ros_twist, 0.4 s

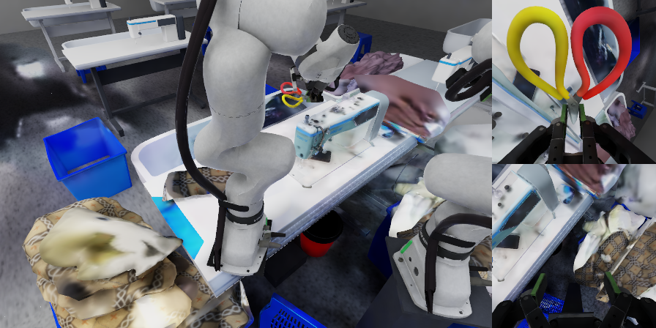R 348 -335 377, 45 0 -89, 0 -100 0, 86. L 490 117 270, 54 20 -82, 76 30 57, 17. Camera -525 168 739, 75 15 -64, 20 -98 0

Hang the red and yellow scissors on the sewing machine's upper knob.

right_twist: {linear: {x: 0.000, y: 0.000, z: 0.000}, angular: {x: 0.00, y: 0.00, z: 0.00}}
right_gripper: {position: 0.086}
left_twist: {linear: {x: -0.070, y: -0.088, z: 0.044}, angular: {x: 0.44, y: -0.04, z: -0.15}}
left_gripper: {position: 0.000}
